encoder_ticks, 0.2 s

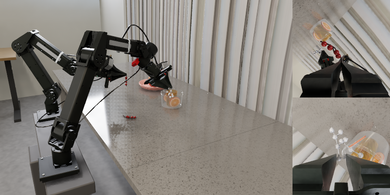R joints 30 120 107 -44 32 -13, 498 -67 114, 66 -23 -72, -35 75 -56, 17. L joints -22 66 24 33 3 41, 348 114 147, 92 -38 -14, 37 66 65, 2. Camera -31 -1004 457, 38 86 -34, 91 -41 0
2389,3410,3268,1549,2416,1895,17,1801,2798,2324,2420,2080,2510,2

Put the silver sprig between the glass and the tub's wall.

2391,3406,3276,1603,2454,2000,0,1801,2798,2324,2420,2080,2510,0
